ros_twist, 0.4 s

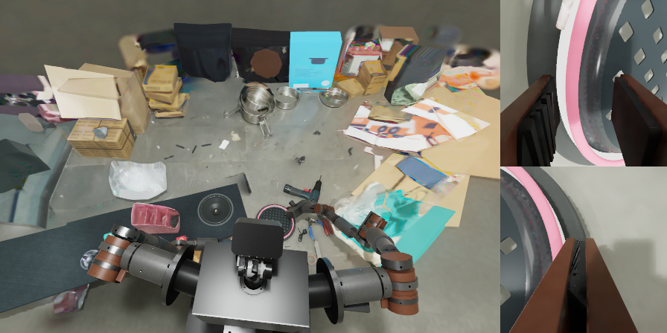R 553 -198 42, 35 43 -83, 68 -73 -9, 0. L 384 -41 44, 43 -39 -82, 60 -55 58, 28. Camera -193 10 1540, 57 4 -82, 9 -100 2

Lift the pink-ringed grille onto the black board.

right_twist: {linear: {x: 0.000, y: 0.001, z: 0.032}, angular: {x: 0.00, y: 0.00, z: 0.00}}
right_gripper: {position: 0.000}
left_twist: {linear: {x: 0.005, y: 0.003, z: 0.030}, angular: {x: 0.00, y: 0.00, z: 0.00}}
left_gripper: {position: 0.027}
